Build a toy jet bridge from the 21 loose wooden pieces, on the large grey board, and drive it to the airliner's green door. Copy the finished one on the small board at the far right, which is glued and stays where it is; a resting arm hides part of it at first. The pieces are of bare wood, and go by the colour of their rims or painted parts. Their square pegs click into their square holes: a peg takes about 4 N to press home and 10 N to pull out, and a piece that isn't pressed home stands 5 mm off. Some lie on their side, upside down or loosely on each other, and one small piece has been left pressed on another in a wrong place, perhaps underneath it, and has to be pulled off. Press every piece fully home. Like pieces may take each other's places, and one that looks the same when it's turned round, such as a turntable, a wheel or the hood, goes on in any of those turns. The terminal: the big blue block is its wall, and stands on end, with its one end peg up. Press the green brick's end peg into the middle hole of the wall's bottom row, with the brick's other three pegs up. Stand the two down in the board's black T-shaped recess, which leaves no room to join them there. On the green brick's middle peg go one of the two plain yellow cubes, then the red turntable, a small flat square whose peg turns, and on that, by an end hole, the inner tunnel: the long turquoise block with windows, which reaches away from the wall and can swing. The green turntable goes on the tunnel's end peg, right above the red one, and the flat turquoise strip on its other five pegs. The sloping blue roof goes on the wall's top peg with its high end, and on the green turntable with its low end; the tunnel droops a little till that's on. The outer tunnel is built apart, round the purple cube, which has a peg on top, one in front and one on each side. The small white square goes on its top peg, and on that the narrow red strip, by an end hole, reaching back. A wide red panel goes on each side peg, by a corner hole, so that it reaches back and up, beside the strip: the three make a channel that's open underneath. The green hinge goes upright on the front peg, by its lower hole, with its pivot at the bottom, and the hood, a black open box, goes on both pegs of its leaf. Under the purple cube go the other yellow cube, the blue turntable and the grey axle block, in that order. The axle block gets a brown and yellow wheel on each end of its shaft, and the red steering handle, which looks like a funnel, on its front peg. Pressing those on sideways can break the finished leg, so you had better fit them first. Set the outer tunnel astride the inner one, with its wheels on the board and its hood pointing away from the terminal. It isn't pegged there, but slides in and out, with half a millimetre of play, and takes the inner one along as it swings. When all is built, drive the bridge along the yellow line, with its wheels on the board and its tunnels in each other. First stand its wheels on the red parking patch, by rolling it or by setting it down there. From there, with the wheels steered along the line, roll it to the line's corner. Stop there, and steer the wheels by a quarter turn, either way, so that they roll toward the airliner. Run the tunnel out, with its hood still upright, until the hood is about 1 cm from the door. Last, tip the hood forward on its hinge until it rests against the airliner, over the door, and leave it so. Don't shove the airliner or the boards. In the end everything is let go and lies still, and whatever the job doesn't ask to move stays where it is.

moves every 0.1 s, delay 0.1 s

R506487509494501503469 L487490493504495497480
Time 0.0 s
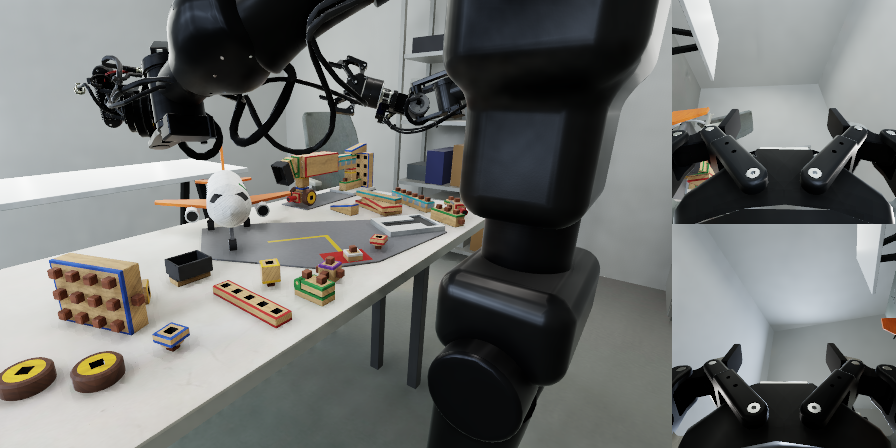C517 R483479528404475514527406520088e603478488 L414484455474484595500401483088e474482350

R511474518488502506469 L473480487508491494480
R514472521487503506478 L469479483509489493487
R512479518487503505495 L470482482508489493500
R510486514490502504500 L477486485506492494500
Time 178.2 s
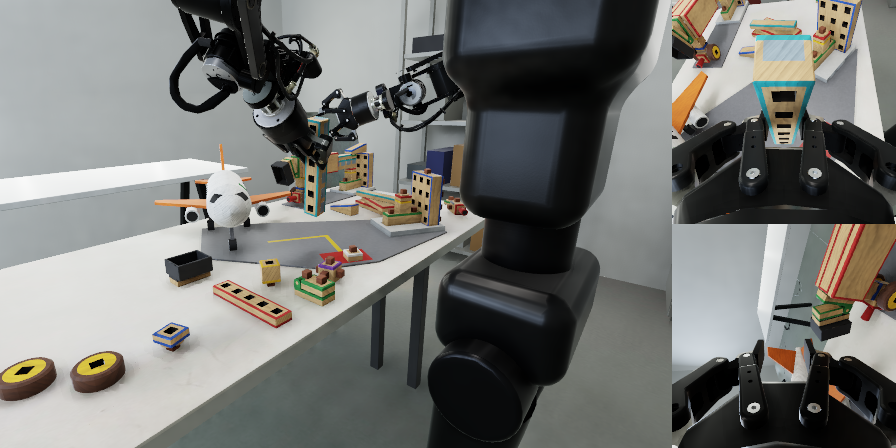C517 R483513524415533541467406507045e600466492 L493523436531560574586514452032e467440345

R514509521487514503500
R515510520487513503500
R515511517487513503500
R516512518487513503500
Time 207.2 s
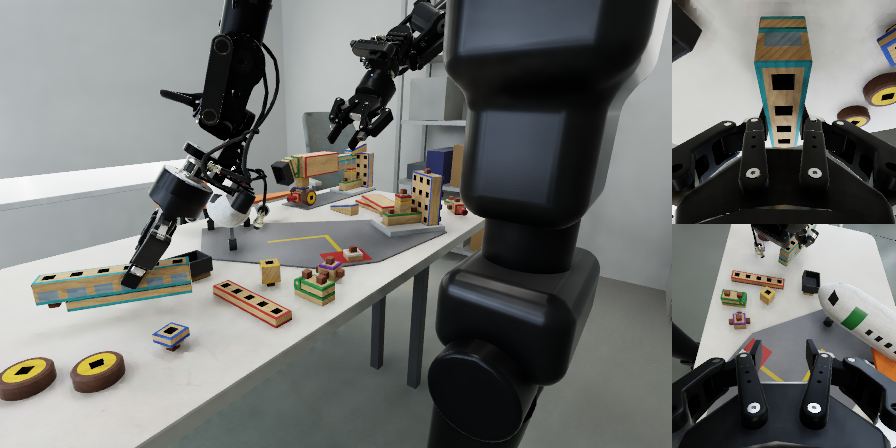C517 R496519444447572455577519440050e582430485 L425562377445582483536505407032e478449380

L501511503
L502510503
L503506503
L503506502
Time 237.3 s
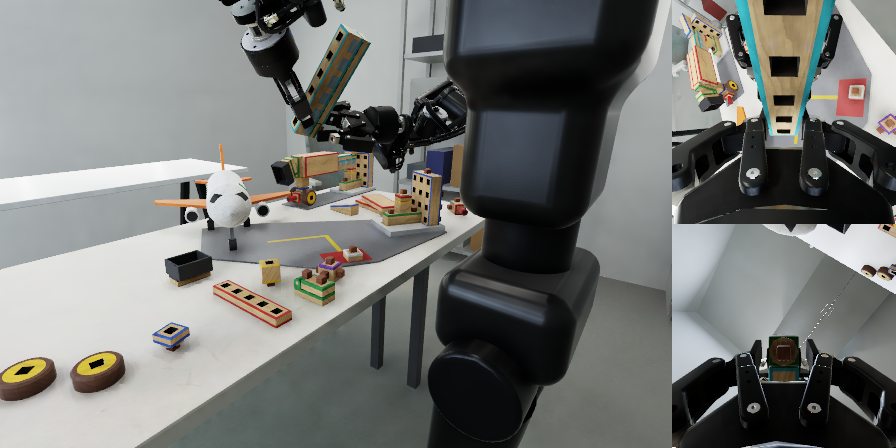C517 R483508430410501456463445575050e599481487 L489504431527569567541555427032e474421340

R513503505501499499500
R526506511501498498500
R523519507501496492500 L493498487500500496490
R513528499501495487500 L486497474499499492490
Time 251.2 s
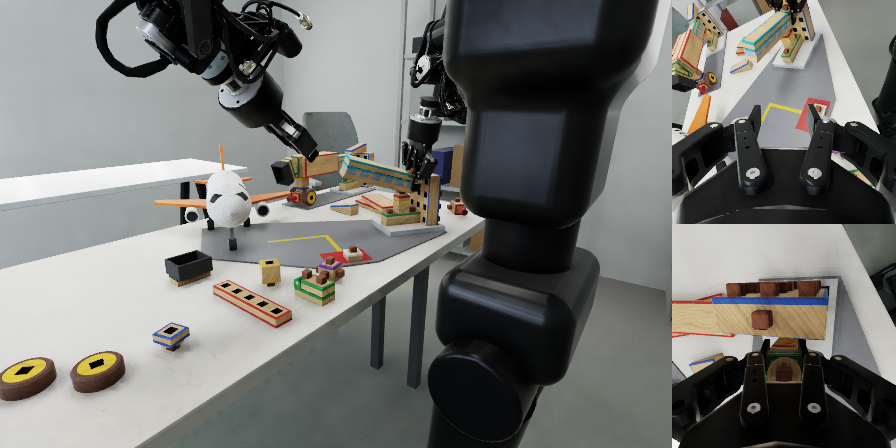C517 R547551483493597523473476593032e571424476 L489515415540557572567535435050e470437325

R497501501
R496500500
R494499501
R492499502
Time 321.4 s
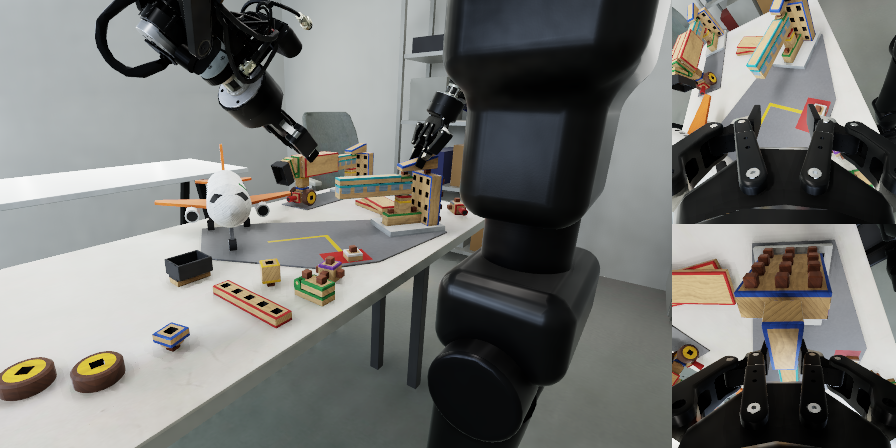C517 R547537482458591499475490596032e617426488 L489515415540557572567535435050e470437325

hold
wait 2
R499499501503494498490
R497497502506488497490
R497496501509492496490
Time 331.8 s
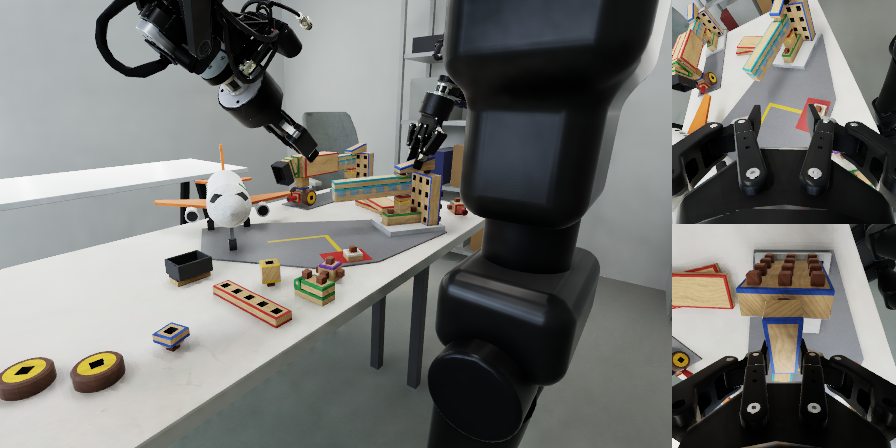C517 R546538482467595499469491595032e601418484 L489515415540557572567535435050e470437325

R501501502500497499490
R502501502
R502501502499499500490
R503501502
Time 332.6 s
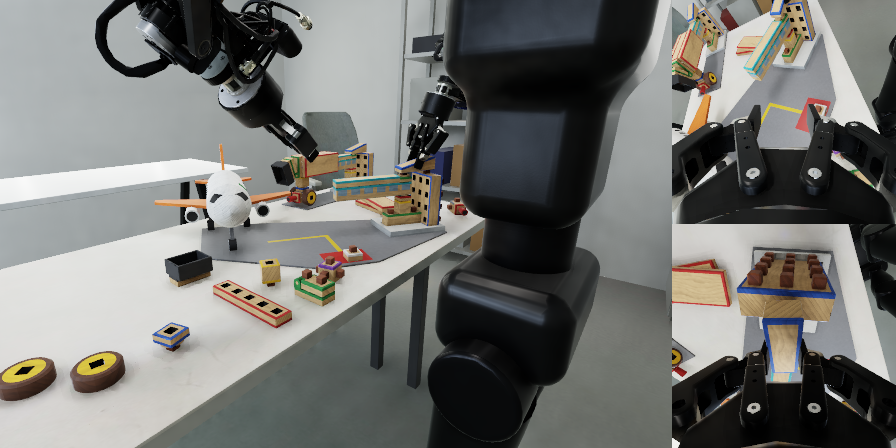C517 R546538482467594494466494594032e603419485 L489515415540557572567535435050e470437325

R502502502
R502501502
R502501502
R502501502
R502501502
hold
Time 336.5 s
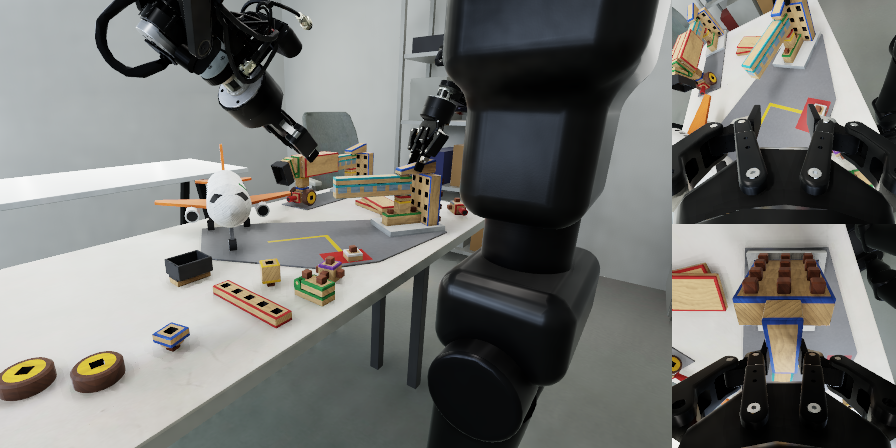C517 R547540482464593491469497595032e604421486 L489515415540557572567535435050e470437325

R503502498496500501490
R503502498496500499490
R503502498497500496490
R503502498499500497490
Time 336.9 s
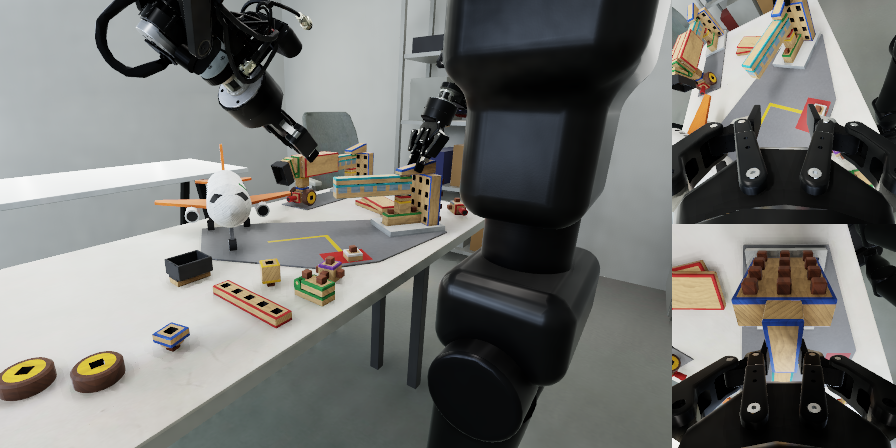C517 R547540482463592488470501595032e605422486 L489515415540557572567535435050e470437325

R503502498502500499490
R503502498
R503502498
R503502498
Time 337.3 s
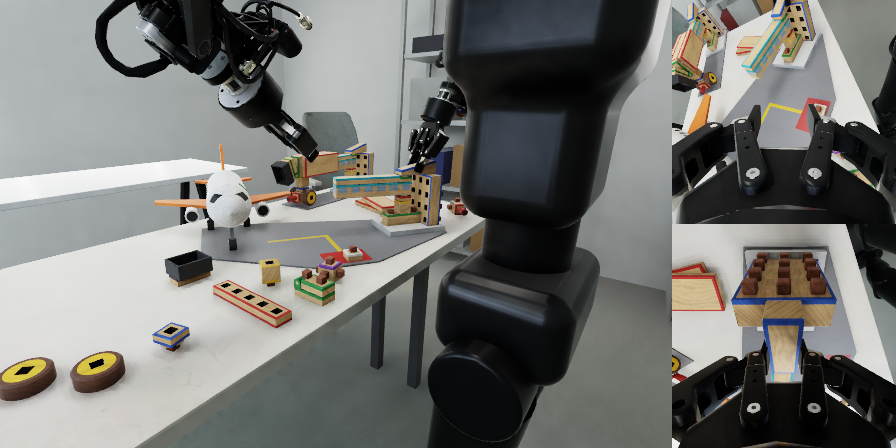C517 R547540482464593489470499595032e604421486 L489515415540557572567535435050e470437325

R503502498
R503502499
R503502499
R503502498
R503502498
R503502499
R503502499
R503502498
R503502498
R503502499
R501501499
R500499499500499500490 L501500500501499501500
R500500499500499500520 L501500500
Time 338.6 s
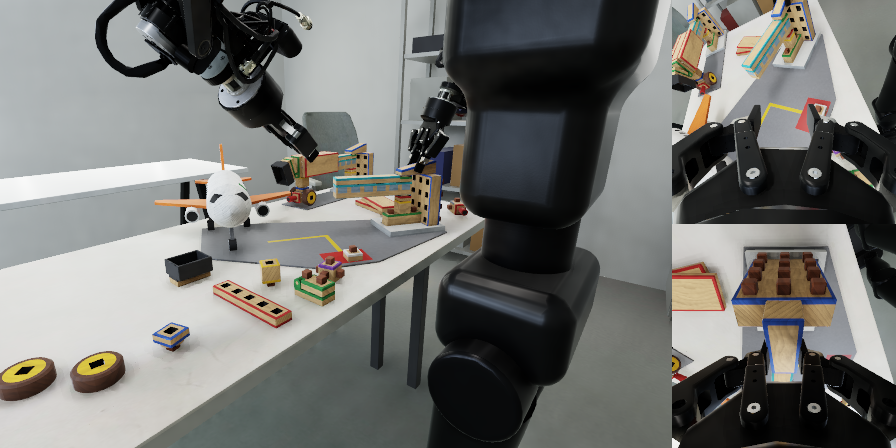C517 R547540482464593489469499595032e604421486 L489515415539556573567536436050e470437325

R500500499500499500520 L500500499
R500500499500500500518
hold
R499499498
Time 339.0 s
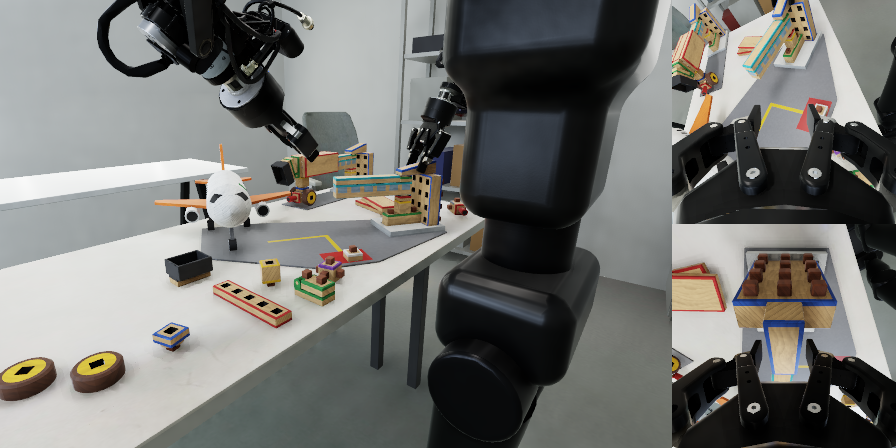C517 R547540482464593490469499595050e604421486 L489515415539556573567536436050e470437325

R500499498
hold
R501490500 L504510499496507502506
R503481500 L508519500493514504506
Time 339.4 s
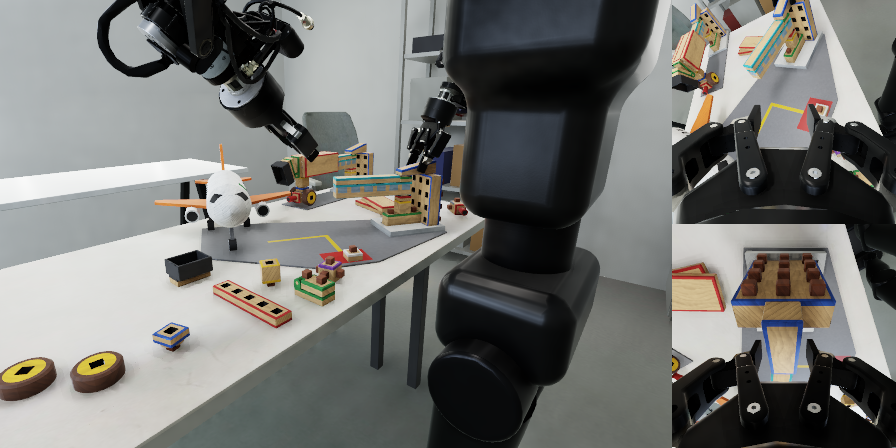C517 R548538482464593489469499595050e607420485 L490518414542560568563535431053e469438328

R503475502 L510522502492517505505
R503473502 L510522501492517506500
R501483502 L509522501493517507500
R499494501 L509521501494517508500
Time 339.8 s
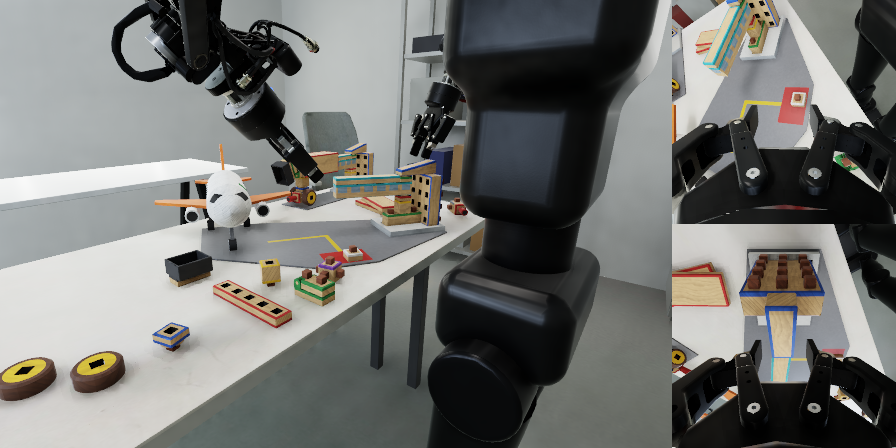C517 R549531483464593489469499595050e611417483 L493527412549569553545532416056e468439338

L508521500493517508500
L507520500493517508500e503496540
L505519501494517508500e506494543
L504518500494517509500
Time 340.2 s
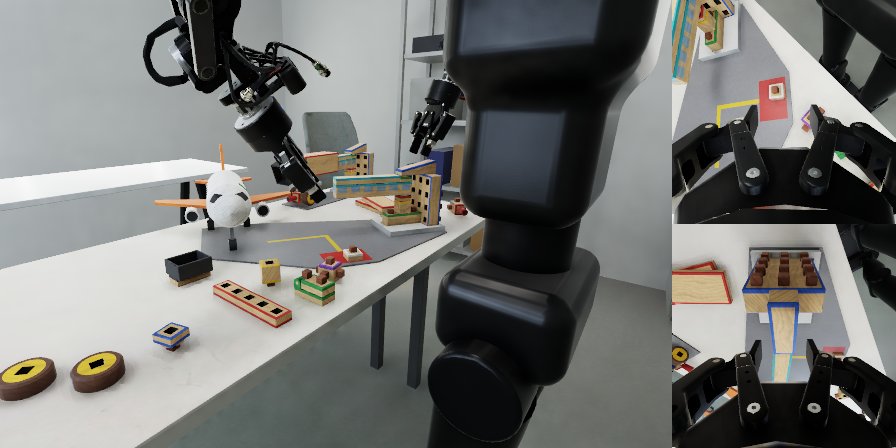C517 R549531483464593489469499595050e612416483 L495536411551579534521527406056e468439351

L504518500494517509500
L504517499494517509500
L503516500494516509500e515495539
L502516500494516510500e519494541
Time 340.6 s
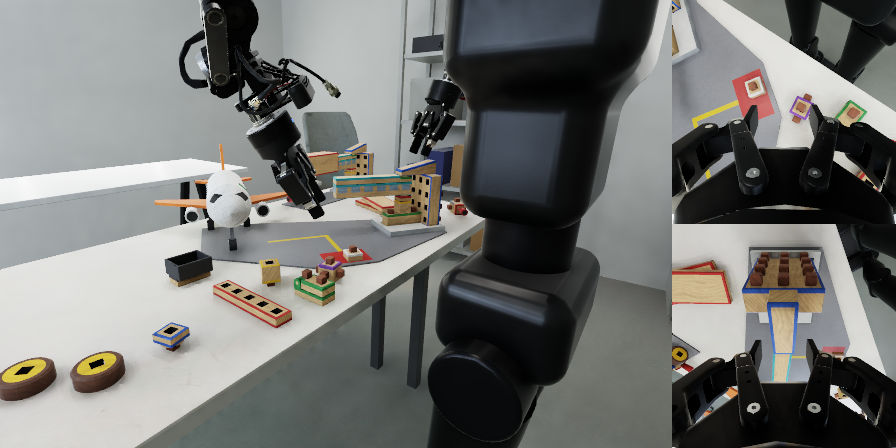C517 R549531482464593489469499595050e612416483 L496543409546587516496519402056e472439365

L500515501495517511500
L501514501495517510500
L500514501495516510500e522500533
L500513502496516509500e525499534
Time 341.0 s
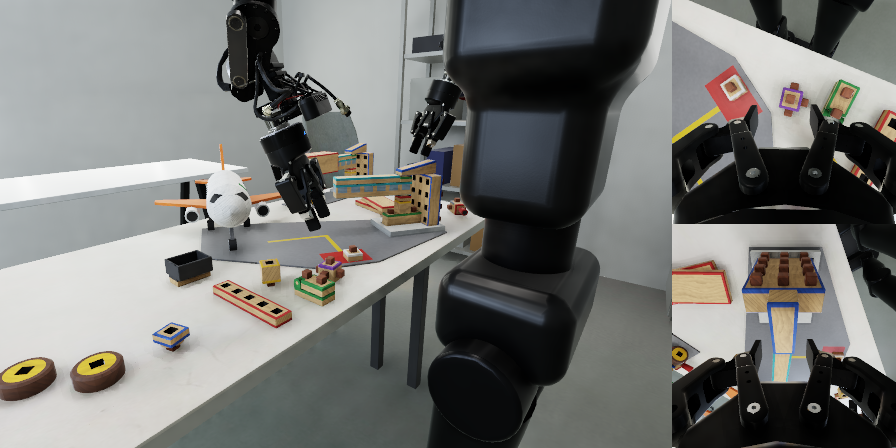C517 R549531482464593489469499595050e612416483 L495550408534594500472510404056e478439377

L500508502497511506500
L500506502498506504500
L499507501499504503500
L500508501499504502500e511502513
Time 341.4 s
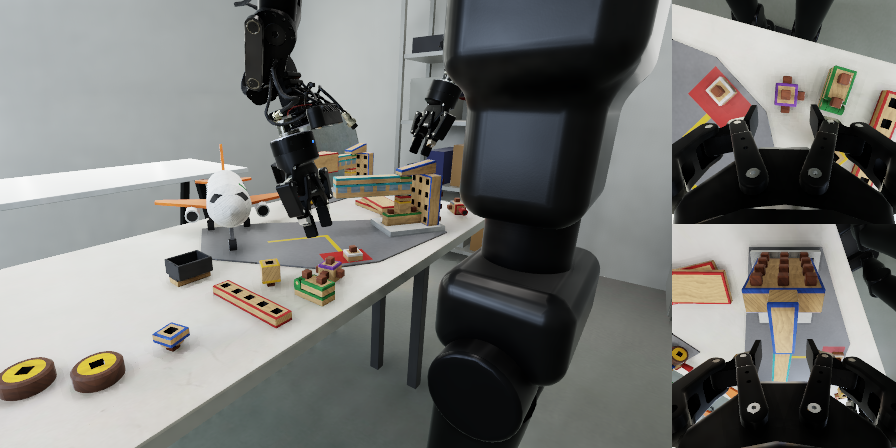C517 R549531482464593489469499595050e612416483 L494553408527596493461505408056e485440385

L501508500499504502500e512502513
L500507501499505503500
L500507502499504503500
L500505501499503502500
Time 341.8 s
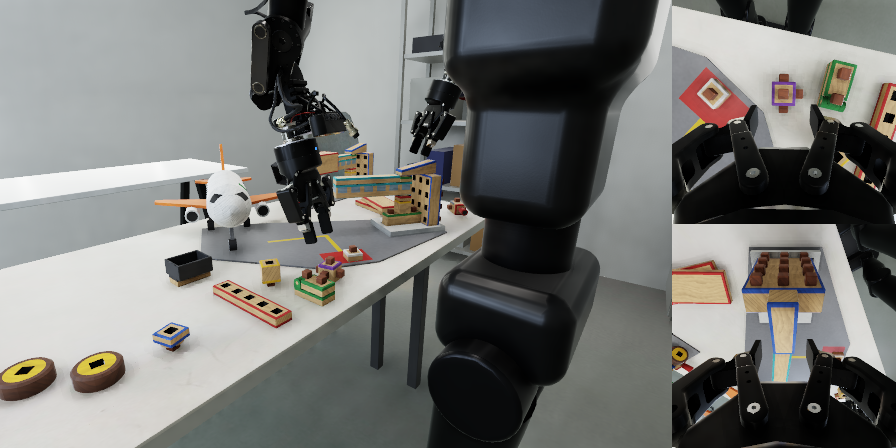C517 R549531482464593489469499595050e612416483 L493556408524597491456502410056e487441388

hold
hold
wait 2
L502509500
L502516499
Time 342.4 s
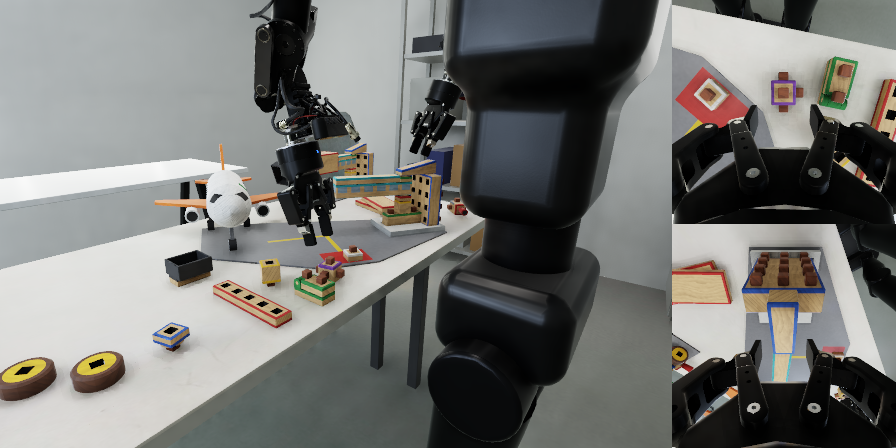C517 R549531482464593489469499595050e612416483 L493558408523597490455501411056e488442389

L503515499
L502512499
L502511500
L501510500
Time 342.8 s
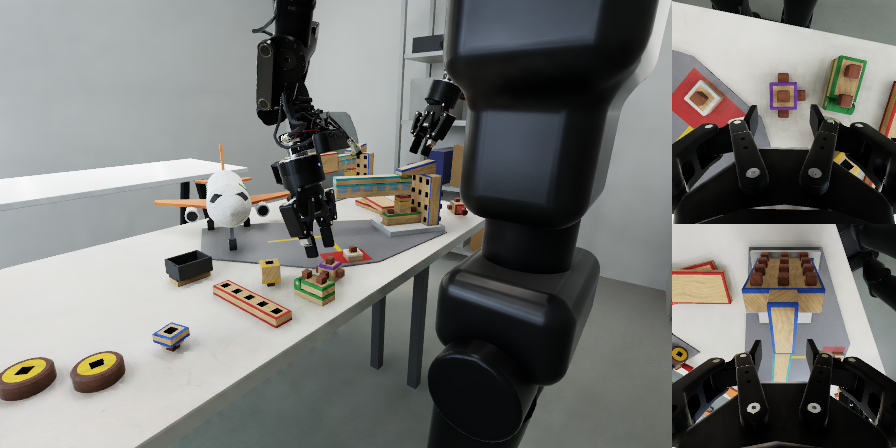C517 R549531482464593489469499595050e612416483 L494563407523597490455501411056e488447390

L501509500
L501506500
L501505500
L501506501
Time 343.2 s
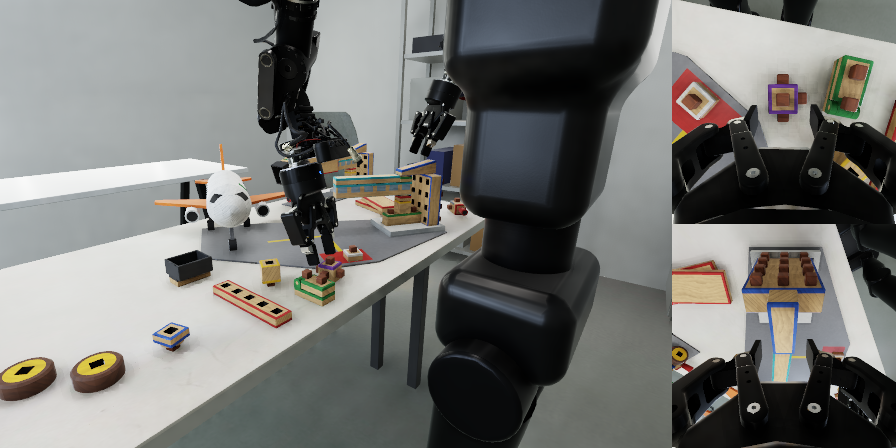C517 R549531482464593489469499595050e612416483 L495566407523597490455501411056e488449390

L501508500
L501505500501500500460
L500502500501500500460e504500503
L500500500500499500460e504499503
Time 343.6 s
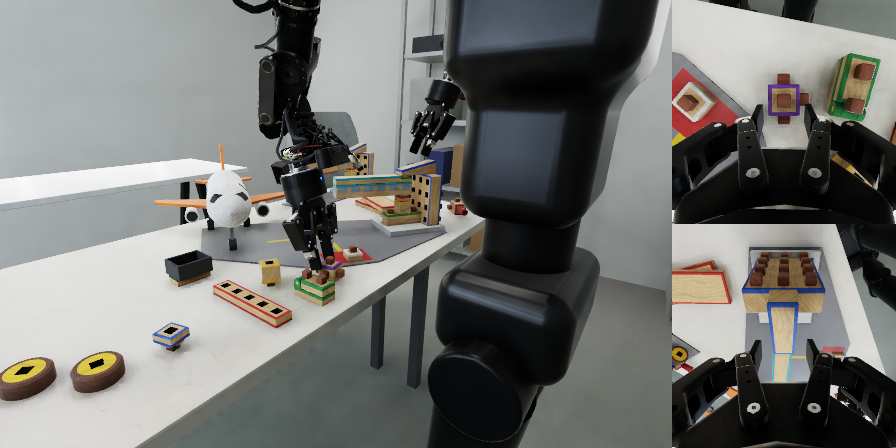C517 R549531482464593489469499595050e612416483 L495568407523597491455502411031e488451390

L500499500500500500469
L500499501500500500469
L500499501500500500469
hold
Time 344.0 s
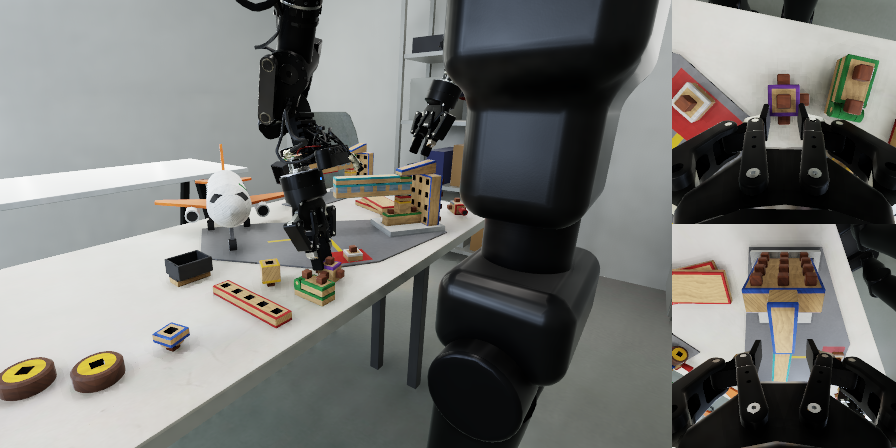C517 R549531482464593489469499595050e611416483 L495568407523597490455502411031e489449391

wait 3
R489499491501493501508 L501485502501499499490
R478499483502486503508 L501470503501498499490
R481499485502489502505 L499474503
R482500484502489503500 L500484506504493499490
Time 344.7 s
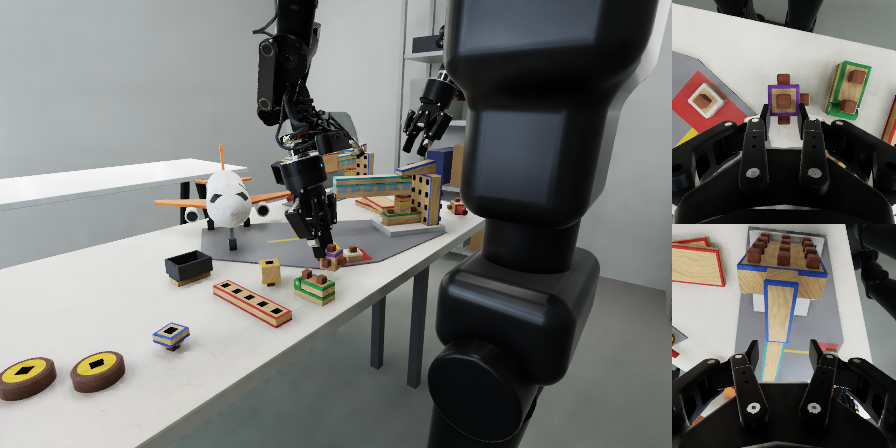C517 R542530477462592486456496590057e606416483 L496559408525597493458504409031e488443389

R476499479503486505500 L504488510507488496490
R481499482502489504500 L502491508505490497490
R481499482501490504500 L502492509505490498490
R475498479501488506500 L503490511506488497490
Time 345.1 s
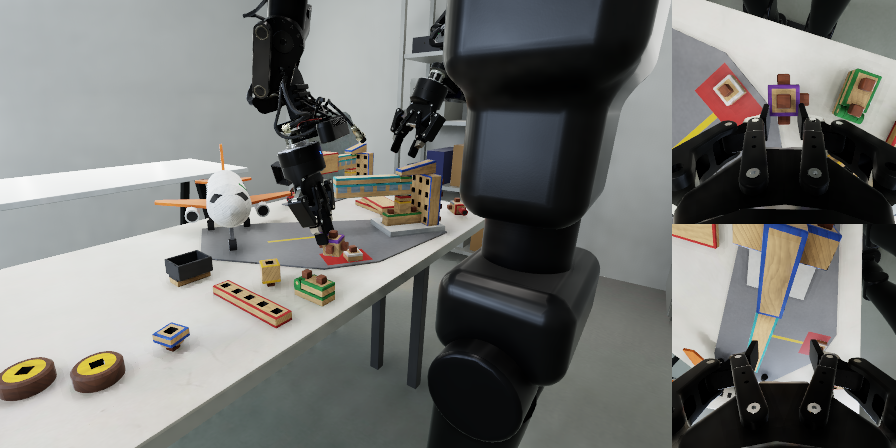C517 R533529470459589482443490581057e600417483 L498556413529596505473513405031e486439386

R478498481501490506500 L502491509505490497490
R479498482501491507500e490507503 L501492509505490497490
R475496478501490509500 L502491511506489497490e490495486
R477496478500491508500 L501491509505490498490e490495487
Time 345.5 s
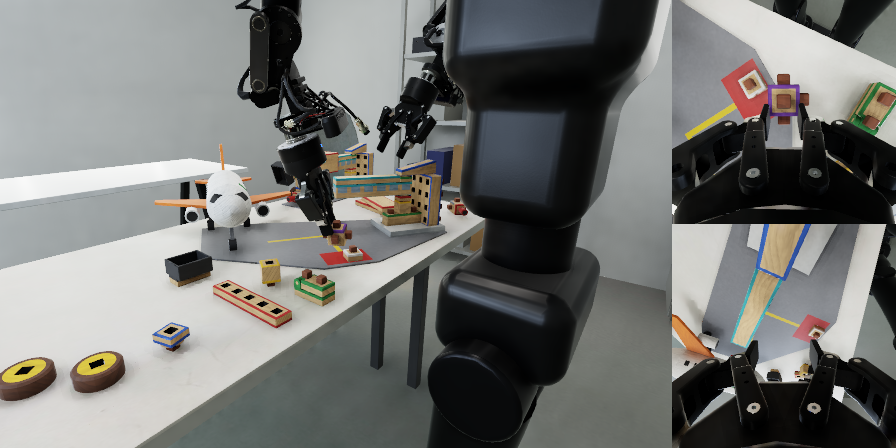C517 R524528463452585478435483574057e596418483 L499553417531594515486521403031e483437383

R477496478499492508500 L501490509505489497490
R474494478499492510500 L501489510505488497490
R476494480500493509500 L500490509504489497490
R476493480500494510500 L500489510504489497490
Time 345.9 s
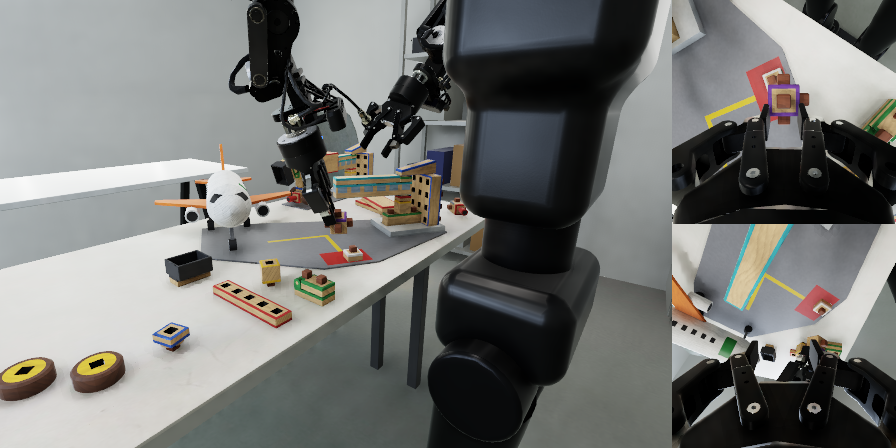C517 R513525454443577471430473566057e591421484 L500548422532591528504528404031e480434378

R473490478499494512500 L499488511505488498490
R476492480498495511500 L500488510504489498490
R475496481499497510500e487516503 L499487510504488497490
R471499480499498510500 L498484512505486497490
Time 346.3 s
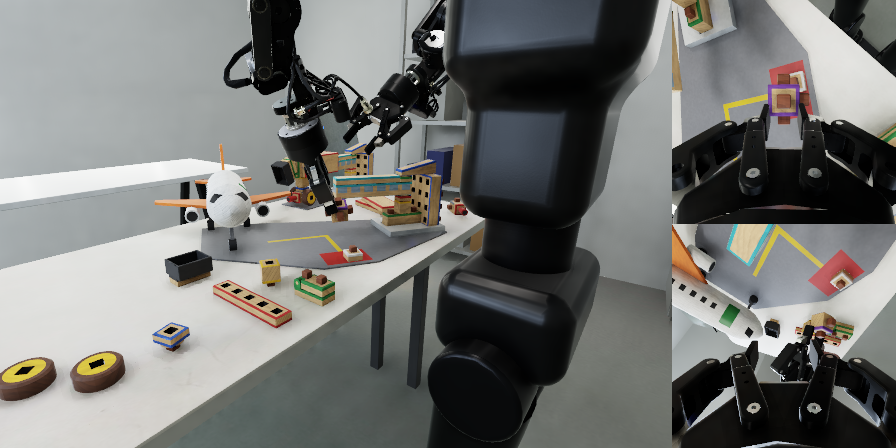C517 R504522447435568467431464562057e587424484 L500544427530588537519533407031e479432375

R479500484499498507500 L498488508504490498490
R492502492 L498486508504489498490
R498501498 L497482511504484498490
L496477513504483497490
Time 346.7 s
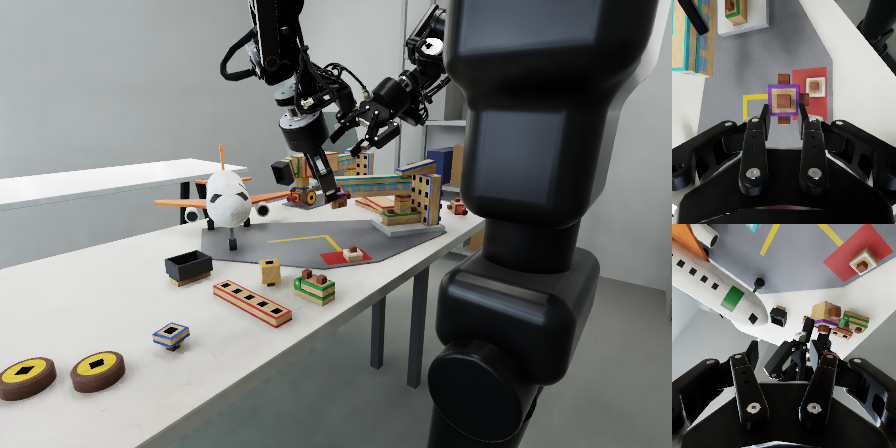C517 R498522444431564466432460562057e583428485 L499537433523584549541537417031e478428371

L496476513504483497490
L494477512504484498490
L495480509503486498490
L496484506502489499490
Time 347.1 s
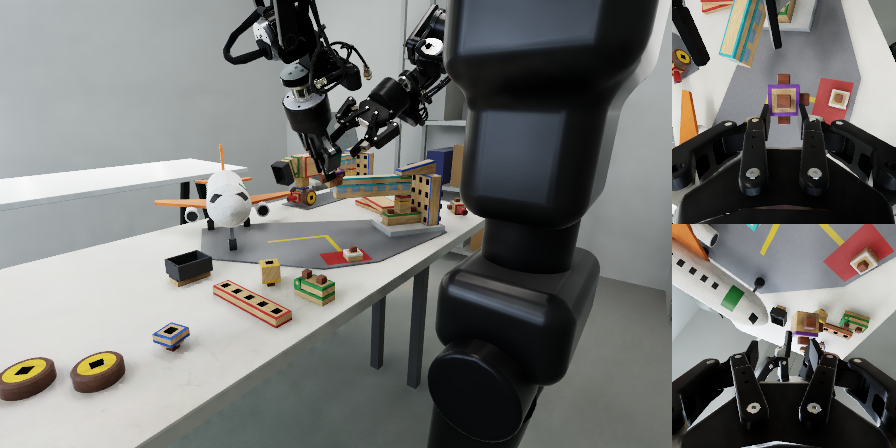C517 R498522443431564466432460561057e583428485 L497529438515581556557539428031e478424367

L497486504502492499490
L497488503501493500490
L497491503501494500490
L499492502501496500490
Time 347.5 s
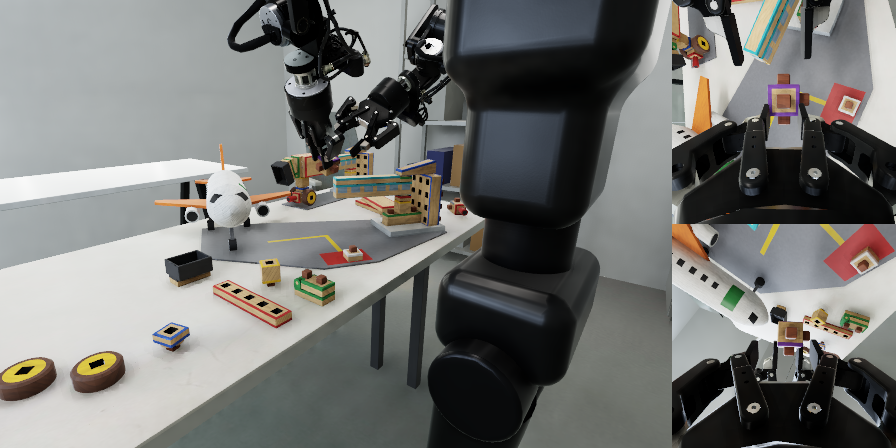C517 R498522443431564466432460561057e583428485 L496524440509580560565540436031e479421365

L498493501500496500490
L498493502500495500490
L498493502501495499490
L499495501
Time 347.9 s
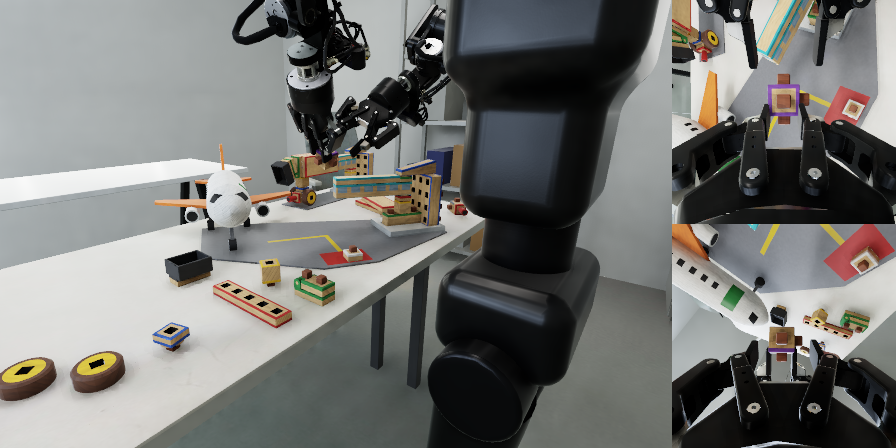C517 R498522443431564466432460561057e583428485 L495521441506579560569540440031e479419364

L499497500
hold
hold
hold
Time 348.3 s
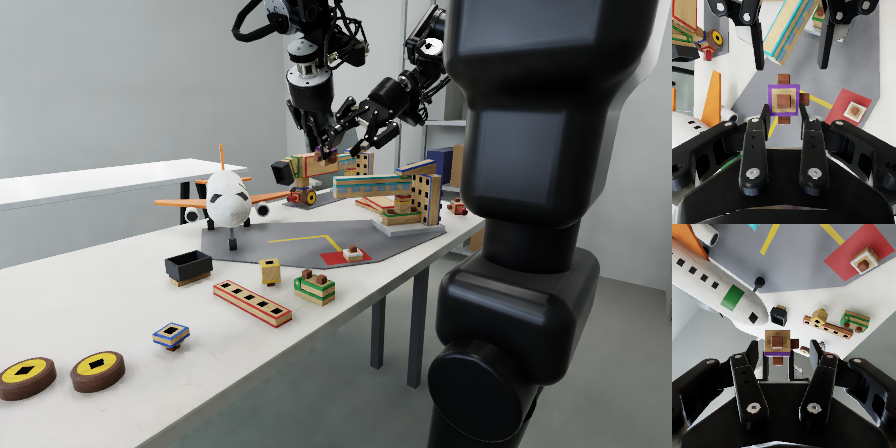C517 R498522443431564466432460561057e582429485 L495521441506579561570540441031e479419363

hold
R494505497
R490509495
R491509495499501499500
R493507497
R494506497
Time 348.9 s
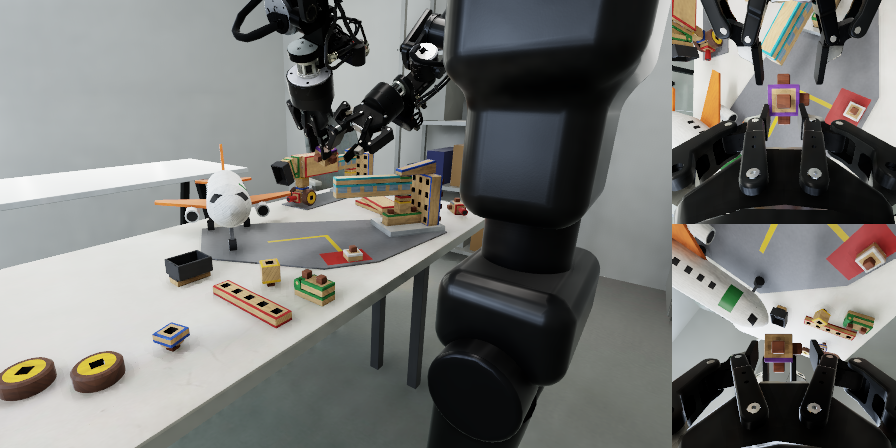C517 R494525442431564466432460562057e578431484 L495521441506579561570540441031e479419363

R494506497
R495506497
R497504499
R497504499
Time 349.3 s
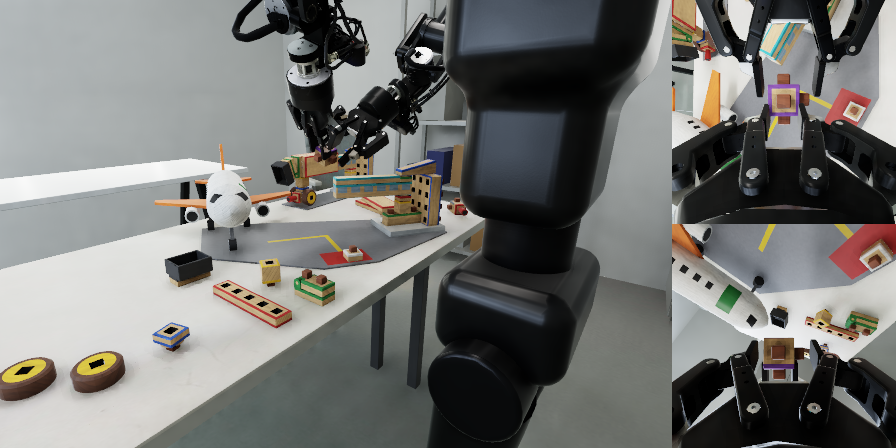C517 R492527441431564466432460562057e576433483 L495521441506579561570540441031e479419363

R496504499
R496505498
R498503499501500500460
R500501500501500500460
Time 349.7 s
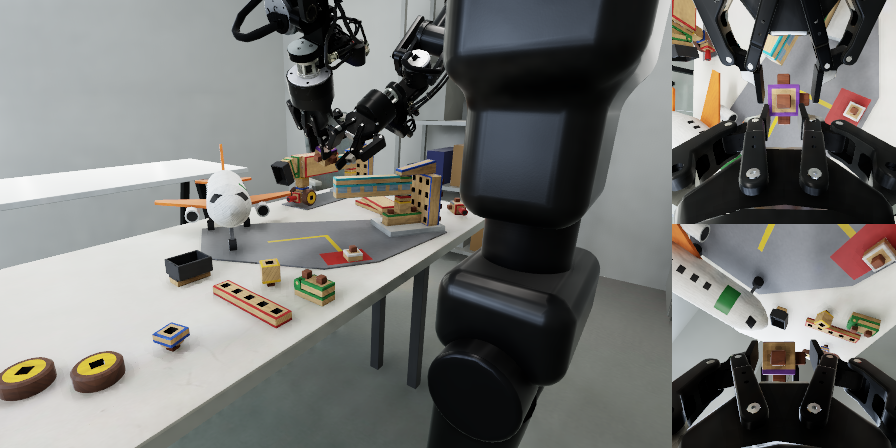C517 R491528440431564466433460562045e575434483 L495521441506579561570540441031e479419363

R501500500500500500460
R500500500500500499460
R500500500500500499460
R500500500500500500460
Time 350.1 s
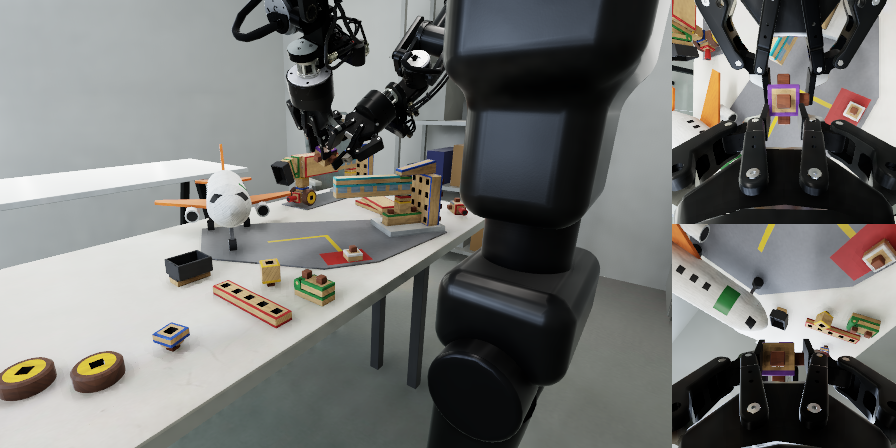C517 R491528440431564466432460562043e574434483 L495521441506579561570540441031e479419363

hold
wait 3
L500500500500500500514
L500501500499500501512
R510495511501500500490 L500495493498501501510
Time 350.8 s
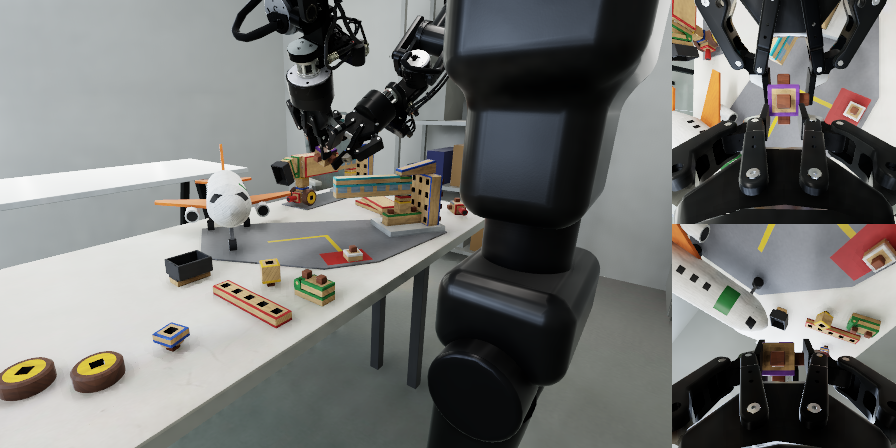C517 R491528440431564466432460562043e577433483 L495520441506580560569540440041e480418362

R520491521 L500488486497503501500
R519491522502501499490 L498488486
R520490521 L500504493496504501516
R523489522 L504521496492507501516
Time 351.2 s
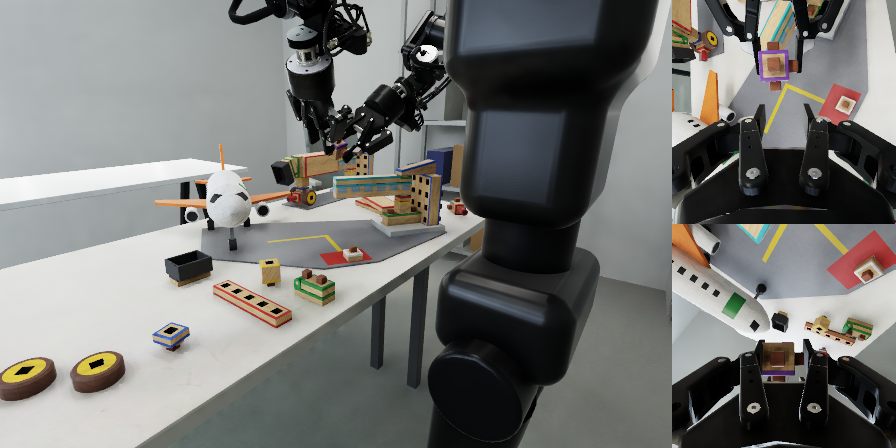C517 R498524447432565467432459561043e584429485 L496518437508582557566538436046e481416362

R526488526 L506528497491508501510
R527487524 L508529497491509500500
R528487523 L508530496490509500500
R527487522 L508529497490509501500
